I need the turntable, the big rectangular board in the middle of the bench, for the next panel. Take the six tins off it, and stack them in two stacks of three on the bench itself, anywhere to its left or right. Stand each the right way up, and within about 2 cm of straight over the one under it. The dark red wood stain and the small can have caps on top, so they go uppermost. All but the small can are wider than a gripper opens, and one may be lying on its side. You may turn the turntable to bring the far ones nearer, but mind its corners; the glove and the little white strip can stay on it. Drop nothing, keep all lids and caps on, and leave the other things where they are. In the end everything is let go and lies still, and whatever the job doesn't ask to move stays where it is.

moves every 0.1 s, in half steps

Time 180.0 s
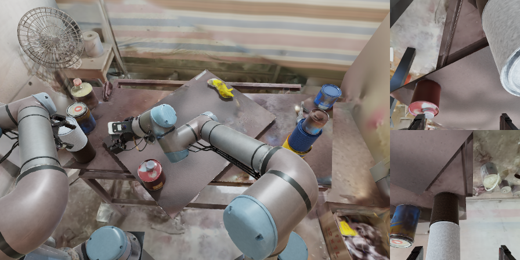C555 R425700373425566511484499401087 L390700374568572513481501598087

R541508484 L537508487500506502500
R543510484500504498500 L539510487
R545512484 L541512484500506502500
R545512482500506498500 L541512484
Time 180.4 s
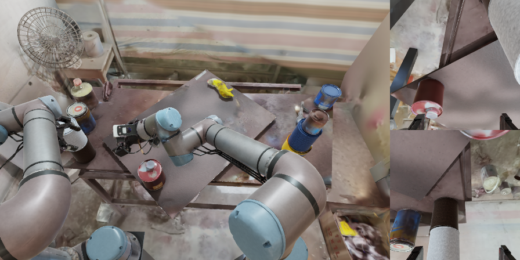C555 R430701371426566512483498402087 L395701373568573511483501599087

R545512482 L541512484500504504500
R545512482 L541512484
R537508487 L533508489500504504500
R537510487502504498500 L533508489
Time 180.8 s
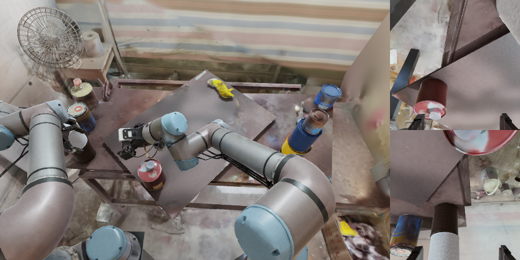C555 R434703369427567513481498402087 L399703371567574510484501599087

R537510485 L533510489500504502500
R541512484502504498500 L535510487500504502500
R543512482502506498500 L537512487500504502500
R545512482 L539512487500506502500
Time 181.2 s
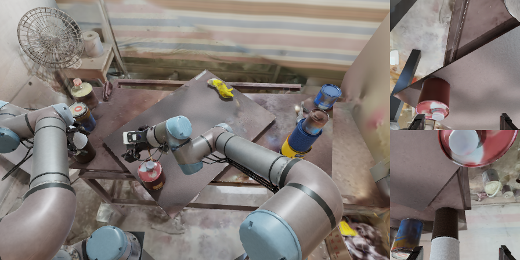C555 R439704367427567515479499402087 L404704370567574509486501599087

R545512482 L541514486502506504500
R545514482500506498500 L541514486502506504500
R545514482 L541514484
R537510487 L533510487
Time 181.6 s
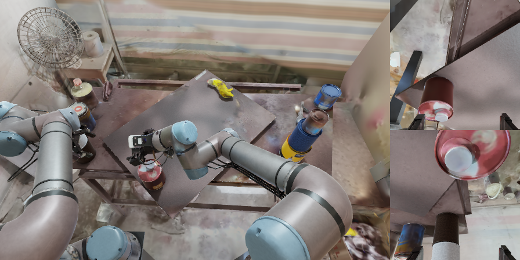C555 R444706364428567516477499403087 L408706368566575507488501599087

R537510487 L533510487
R537510487500504498500 L533510487500504502500
R541512484 L535510487
R543512482500504498500 L539512487500504502500
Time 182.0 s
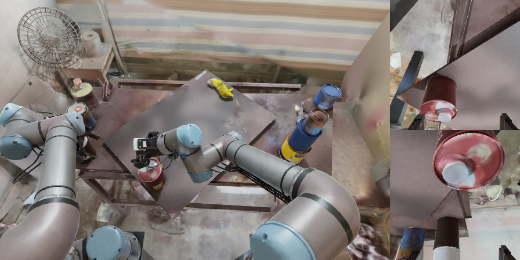C555 R448708363429568517476499403087 L413707367566575506490501599087

R545514482 L539512487500504502500
R545514482500506498500 L541514486500506502500
R545514482 L541514486500506502500
R545514482 L541514486500506504500
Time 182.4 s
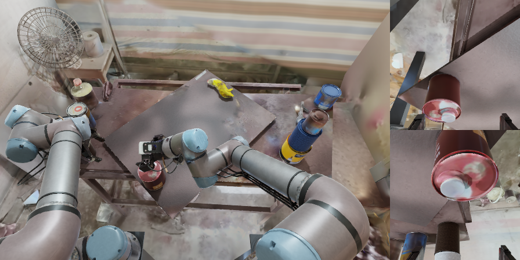C555 R453709361429568518474499403087 L417709365565576505491501600087

R537512485 L533510489
R537512485502504498500 L533510489
R537512485 L533510489
R539512485502504498500 L535512487500504502500
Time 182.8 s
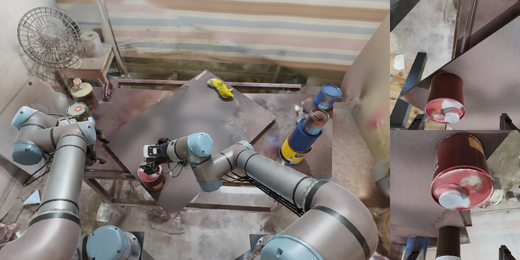C555 R458711358430569519472499404087 L422711364564577504493501600087

R543512484500504498500 L537512487
R545514482500506498500 L539512487500504502500
R545514482 L539512487502504502500
R545514482 L541514486502506502500
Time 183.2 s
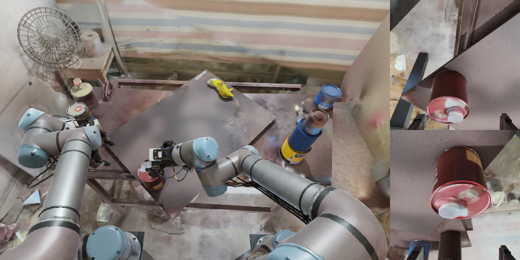C555 R463713356431569521470499404087 L426712362564577503495501600087

R545514482500504498500 L539514487502506502500
R537510485 L533510489
R533510487500504498500 L531510489
R531510487 L527508490500502502500
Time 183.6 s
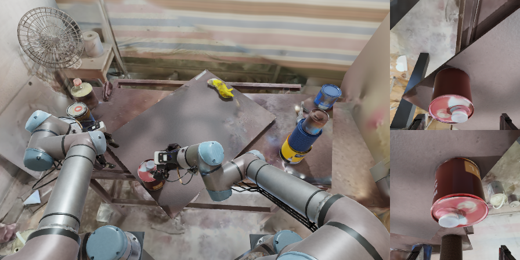C555 R468714355431570522469499405087 L431714361563577502497500600087

R531510487 L527508490
R531510487502504498500 L525508490500502502500
R529510489 L523508492
R525508490 L521506492500504502500
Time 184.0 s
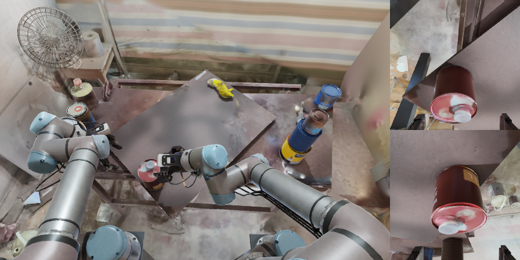C555 R471715353432570523468499405087 L434715360563578501498501600087

R523506492 L519506492
R521506492 L520506494
R519506492500502498500 L518504494
R517504492 L516504495
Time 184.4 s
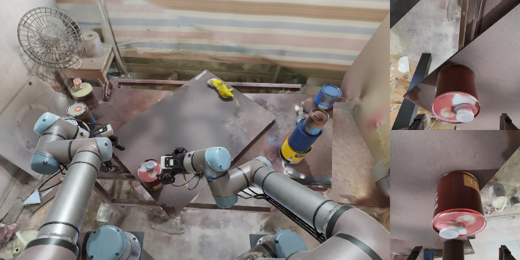C555 R474716352433570524467500406087 L436716359563578500499501600087

R515504493 L514504495
R514504495 L512504495502502502500
R514504495 L510502497
R512504497 L510502497
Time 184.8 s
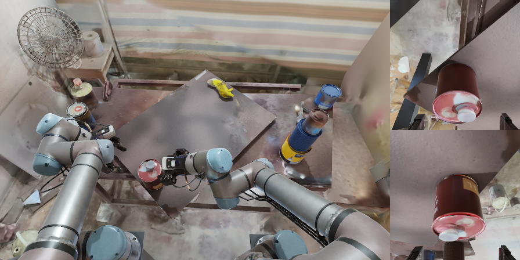C555 R475717351433570524466500406087 L437717358562578500499500600087

R512504497 L508502497
R510504497 L508502497
R510504495 L508502497
R510504495 L508500497
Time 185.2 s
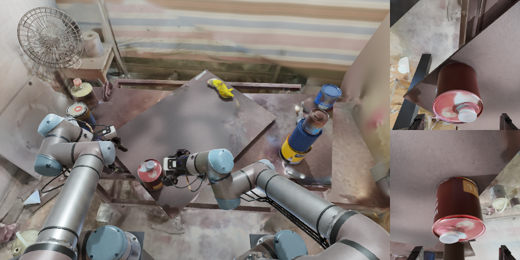C555 R476717351433570524466500406087 L438717358562578500500500600087

R510502495500502500500 L506500497
R508502497 L506500497
R508502497 L506500497
R508502497 L506500497500502502500
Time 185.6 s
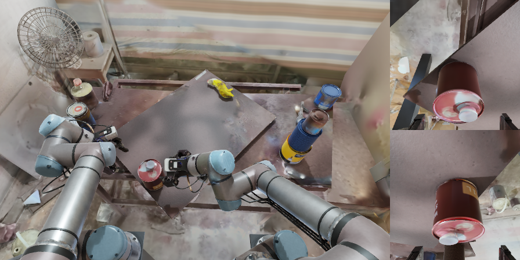C555 R477717350433570524466500406087 L439717358562578500500500600087

R508502497 L506502497
R510502497 L506502497
R508502497 L506502497
R506502497 L504500498
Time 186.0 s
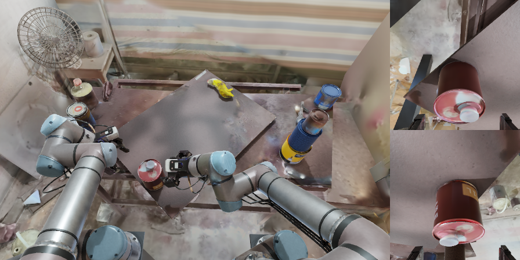C555 R478718350433570524465500406087 L440718357561579499501500600087

R504502500
hold
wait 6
R496510500 L506512501
R490522503 L510522501
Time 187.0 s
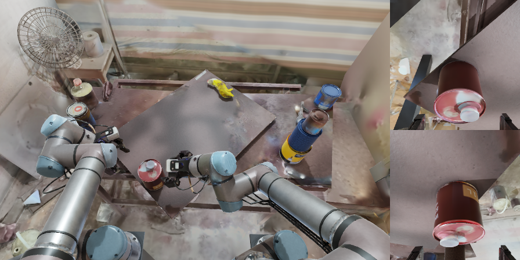C555 R478718350433570524465500406087 L440718357561579500501500600087

R486532505 L514532501
R482540506 L518540500
R480542506 L518544500
R480544506 L520546500
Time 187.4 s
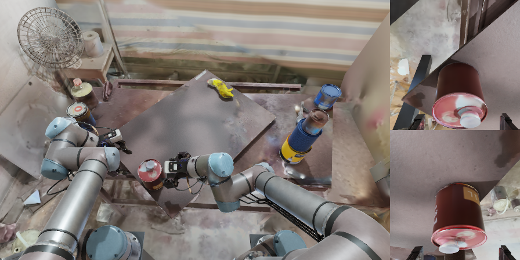C555 R477722351433570524466500406087 L442722357561579500501500600087

R478546506 L520546498
R479546508 L520546498
R482538506 L516538499
R482536506 L516538499
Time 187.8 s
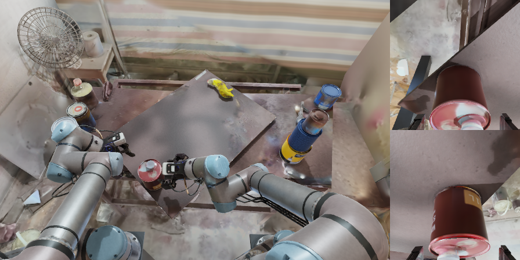C555 R474727352433570524466500406087 L444727357561579500501500600087

R482538506 L516538501
R482538506 L518540500
R482540506 L518540500
R482538506 L516538499
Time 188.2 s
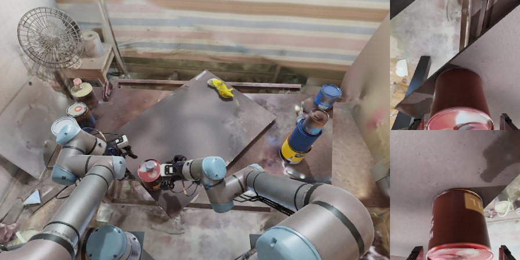C555 R472732352433570524466500406087 L446732357561579500501500600087

R484534505 L516536499
R484532505 L514532499
R487528507 L514530499
R487526507 L512526499
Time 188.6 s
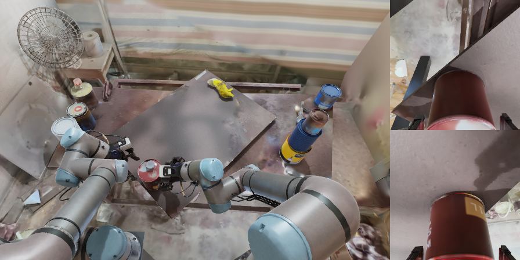C555 R471736353433571524466500406087 L448736357561579500501500600087

R488522505 L510524499
R488520505 L510522499
R490518505 L508520499
R490516505 L508518499
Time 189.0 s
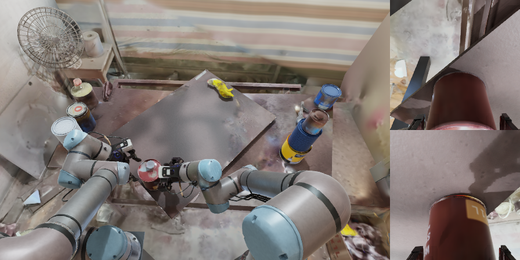C555 R469738353433571524466500406087 L449738357561579500501500600087

R492514503 L506516499
R492512503 L506514499
R494512503 L506514499
R494510503 L506512499
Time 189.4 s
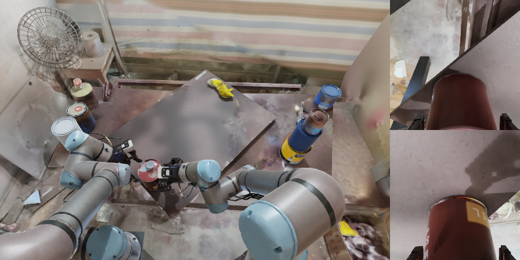C555 R469740353433571524466500406087 L450740357561579500501500600087

R494510503 L504512500
R494508503 L504510500
R494508503 L504510500
R494508503 L504510500
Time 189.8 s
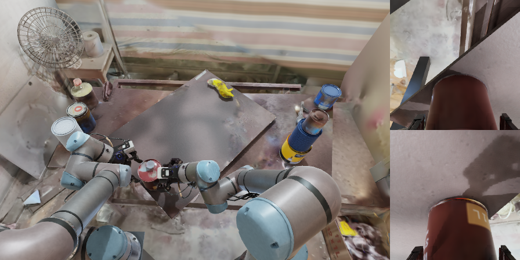C555 R468741354433571524466500406087 L450741357561579500501500600087

R494508503 L504510500
R494508503 L504510500
R494506503 L504510500
R494506503 L504508500
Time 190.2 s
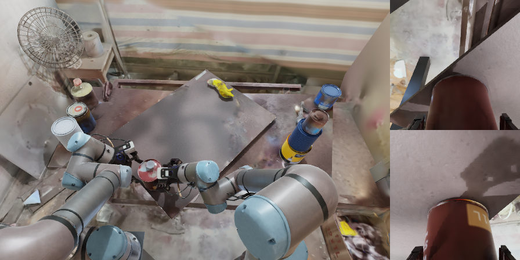C555 R468742354433571524466500406087 L451742357561579500501500600087

R494506503 L504508500
R496508502 L504508500
R496508502 L502510500
R496506502 L502508500
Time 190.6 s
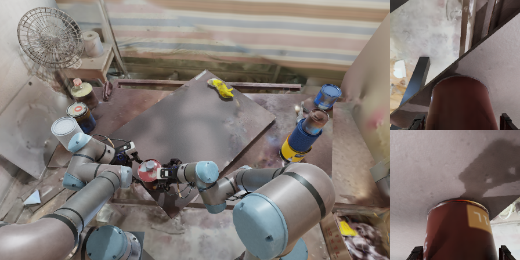C555 R467743354433571524466500406087 L451743357561579500501500600087

R496504502 L502506500
R496502502 L502504500
hold
hold
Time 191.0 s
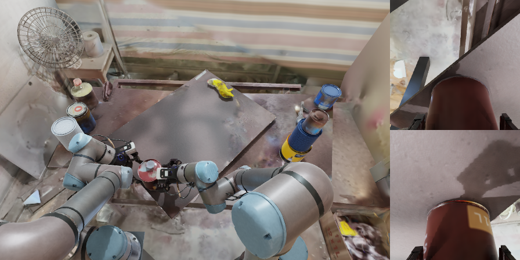C555 R467743354433570524465500406087 L451743357561579500501500600087

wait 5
R500500500500500498495 L500500500500500500494
R500500500500500498495 L500500500500500500494
R500500500500500498489 L500500500500500500489
R500500500500500500489 L502500500500500500489
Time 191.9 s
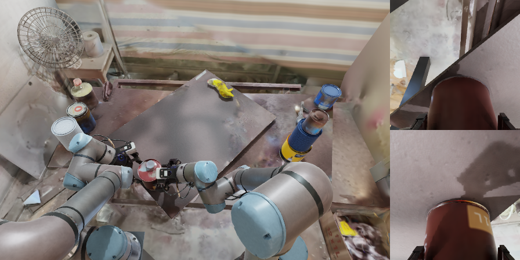C555 R467744354434571524465500406085 L452744357561579500501500600083

R500500500500500500491 L502500500500500500492
R500500500500500500492 L502500500500500500494
R500500500500500500492 L502500498498500500495
R500500500500500500492 L502500498500500500495
R500492500 L502492500
R500484502 L500486500
R498470502 L500472500
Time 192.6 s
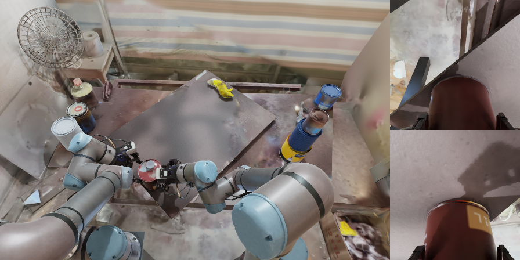C555 R467743354434571524465500406084 L452743357561579500501500600081

R498456504 L500458502
R487442507 L489444507
R475432512 L477434510
R455422518 L457424516
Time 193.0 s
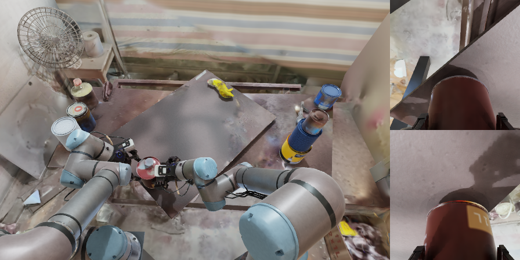C555 R466738355434571524465500406084 L450737358561579500500500600081

R440416523 L444416521
R424408529 L426408528
R411402534 L414404531
R407402534 L409402534
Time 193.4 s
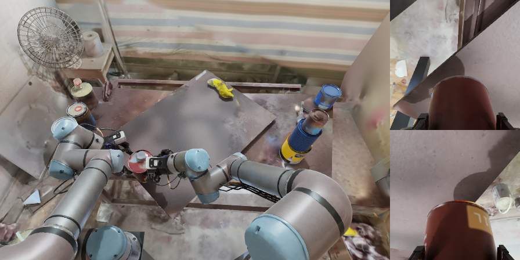C555 R458727358434571524465500406084 L442727361561579500500500600081

R407404534 L409404534
R412412532 L414414529
R420420529 L422422527
R432432524 L434434524
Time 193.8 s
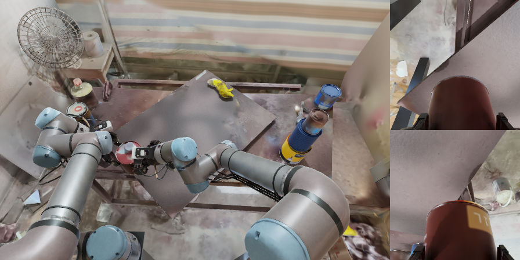C555 R447717362434571524465500406084 L432717365561579500500500600081

R442442521 L444442521
R453454516 L457456516
R463464513 L467466513
R475476508 L479478508
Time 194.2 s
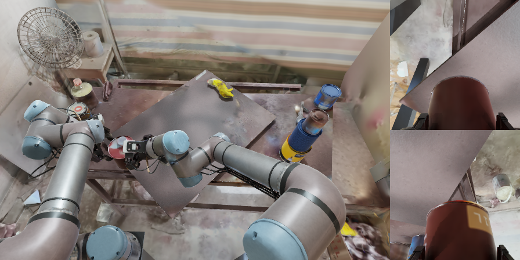C555 R441711364434571524465500406084 L426711367561579500500500600081

R484484505 L486486505
R490490503 L492492503
R494494503 L496494500
R496496502
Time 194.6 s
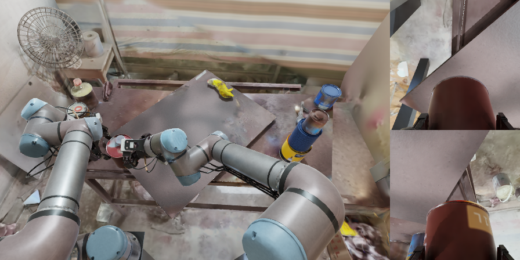C555 R440710364434571524465500406084 L425710367561579500500500600081

R496498502
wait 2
R494494503 L496494502
R488490503 L492490505
R479480508 L483482508
R469472511 L473474512
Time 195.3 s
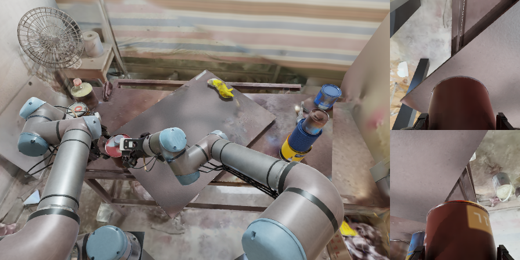C555 R439709365434571524465500406084 L423709368561579500501500600081

R455462516 L459462516
R445452519 L450452520
R430438524 L434438526
R420428529 L424428529
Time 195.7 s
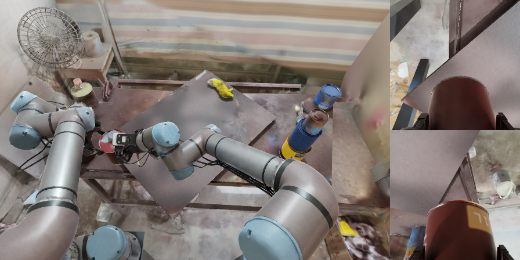C555 R433704367434571524465500406084 L418704370561579500501500600081

R407416534 L411416534
R397408537 L401408537
R395406537 L399406537
R395408537 L399406537
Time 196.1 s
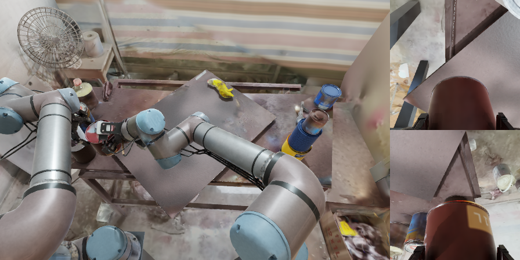C555 R423695371434571524465500406084 L408695374561579500501500600081

R404416532 L409414534
R412422530 L416422531
R426434524 L430434526
R436444522 L440444521
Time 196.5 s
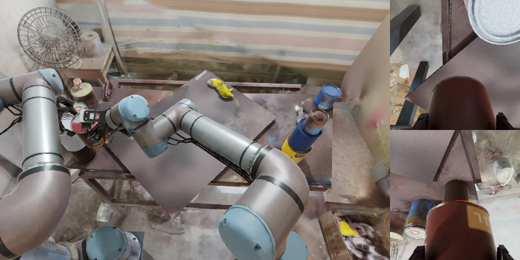C555 R411684375434571524465500406084 L396684378561579500501500600081

R449458516 L453456516
R461468513 L465466513
R473478508 L479476508
R482486506 L486486505
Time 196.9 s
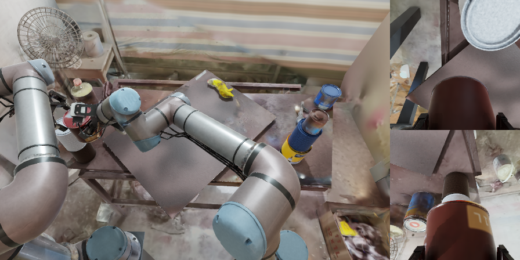C555 R407680377434571524465500406084 L391680380561579500500500600081

R490492503 L494490503
R494496501 L498494502
R496498500
R496500500
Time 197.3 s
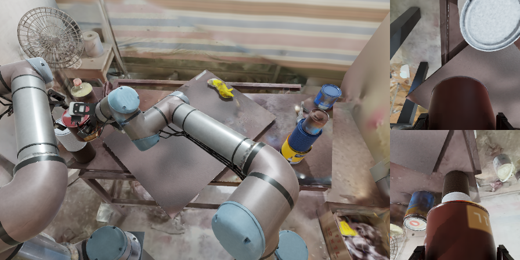C555 R406679377434571524465500406084 L390679380561579500500500600081

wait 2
R486500503500496502490 L490500503500498498490
R475502508500494502490 L478500506498494498490
R465502513500490502490 L469500509498490498490
R457502518500488502490 L461500511498488498490
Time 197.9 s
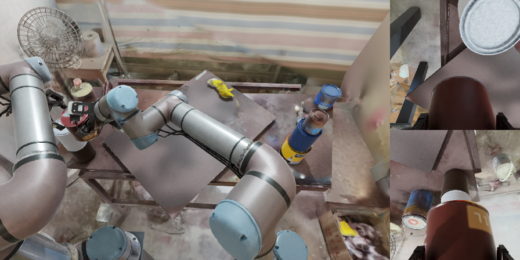C555 R404679378434571523467500406084 L388680381561579500499500600081

R456502520500486500490 L457500512500486500490
R454504520500486500490 L457500514500486500490
R452504520500486500490 L455500514500486500490
R452504520498486500490 L455500514500486500490
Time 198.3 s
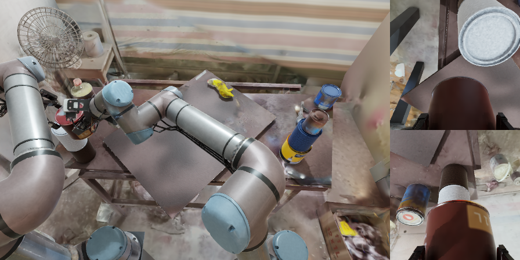C555 R399680380433571519472500404084 L383680382561579504493501600081

R461502517498488502490 L465500511500488498490
R461504517498488502490 L465500511500488498490
R461504517498488502490 L465500513500490498490
R457502518500488502490 L461500513500488500490
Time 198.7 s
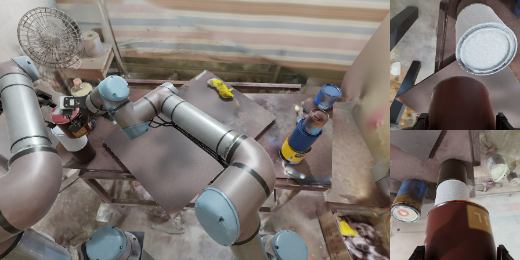C555 R394680382431571516477499403084 L378680383561579506488501599081

R456502520500488500490 L459500514500488500490
R454502520500488500490 L457500514500488500490
R454504520500488500490 L457500514500488500490
R454504520500488502490 L457500514500488498490
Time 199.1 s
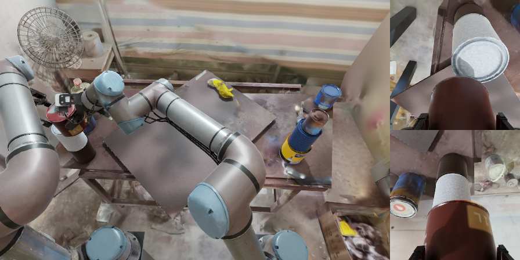C555 R389680385431571512482499402084 L373681385560579509483501599081

R455504518498488502490 L459500514500488498490
R461504515498488502490 L465500511500490498490
R463504515498490500490 L467500511500492500490
R467502513500492500490 L471500511500494500490
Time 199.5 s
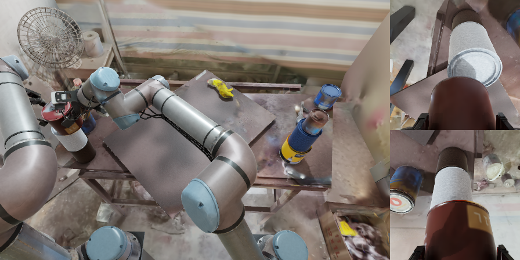C555 R385681386430571509486499401084 L369681386560579511479502598080

R469502513 L473500512
R471502511 L475500510
R473502510 L477500510500496500490
R475502508 L479500508
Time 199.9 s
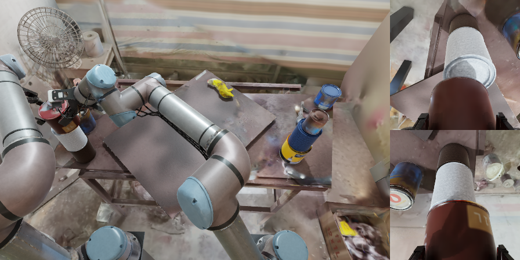C555 R381681388430571508488499401084 L365681388560579512478501597080

R477502508 L481500508
R478502506500498502490 L483498508
R478502506 L484498505
R480502504 L484498505
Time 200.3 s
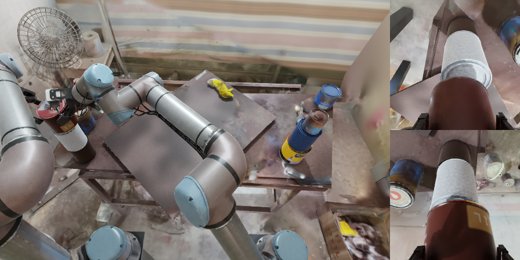C555 R379681389430571508488499401083 L363681389559579513477501597080

R482502504 L486498505
R484502503498498500490 L488500503500498498490
R486504503 L490500503
R486504503 L490500503
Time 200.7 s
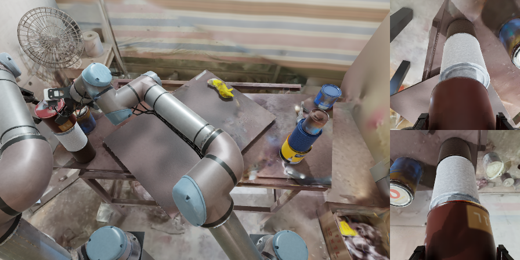C555 R377681390430571507489498401083 L361682389560579513476502597080

R488502503 L492498503
R488502503500498502490 L492498505
R488500503 L494498504
R488502503 L494498503
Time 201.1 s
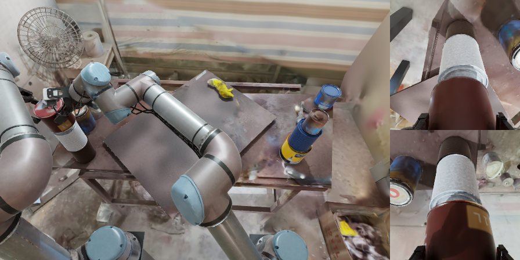C555 R376681390430571506489498401083 L360682389560579514476502597080

R490502503 L494498503
R490502501 L494498503
R490502501 L494498503
R490502501 L494498503500498500490
